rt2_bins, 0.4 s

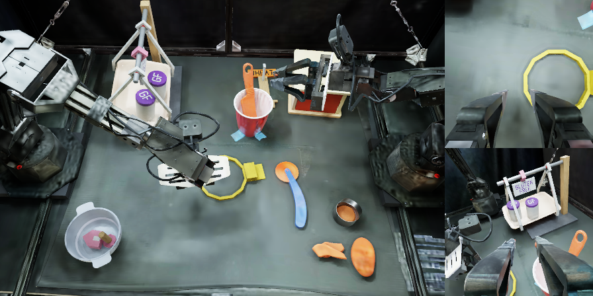R 89 -106 260, 25 96 -14, 94 -28 -20, 22. L -47 73 57, 39 9 -92, 18 -98 -1, 30. Camera -427 -3 812, 52 1 -85, 3 -100 0

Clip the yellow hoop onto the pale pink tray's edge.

0 128 128 128 128 128 128 163 126 124 124 125 138 131 134
